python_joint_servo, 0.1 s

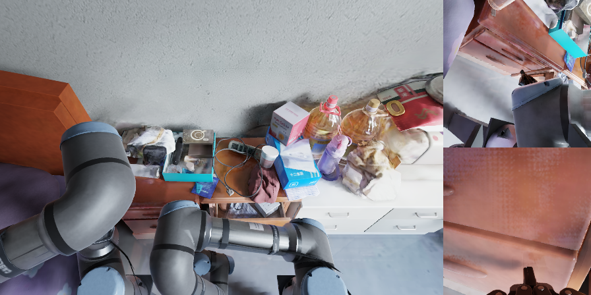R joints -2 -165 -122 50 43 53, 347 163 162, 74 34 -57, 38 -92 -6, 0. L joints 29 -68 -114 -128 82 98, 81 508 640, 43 -49 -76, 25 -74 62, 88. Camera -98 -43 1299, 64 2 -77, 1 -100 -2
right.servo_j([-0.032, -2.879, -2.127, 0.866, 0.754, 0.925])
right.gripper.move(0.000)
left.servo_j([0.509, -1.188, -1.991, -2.231, 1.435, 1.706])
left.gripper.move(0.088)

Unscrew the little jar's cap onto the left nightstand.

right.servo_j([0.014, -2.861, -2.179, 0.857, 0.730, 0.983])
right.gripper.move(0.036)
